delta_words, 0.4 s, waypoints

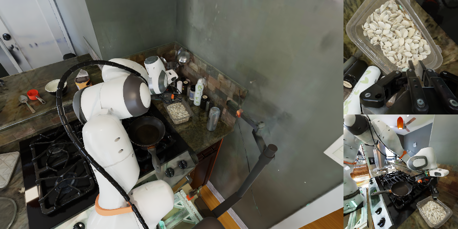R -1 781 854, 27 94 20, -93 20 32, 14. Camera 886, 0 73 69, 100 0 0

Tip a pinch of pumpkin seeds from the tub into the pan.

R right 4 down 2 away 9 tipaway 2 cw 2 tipright 2 close 1
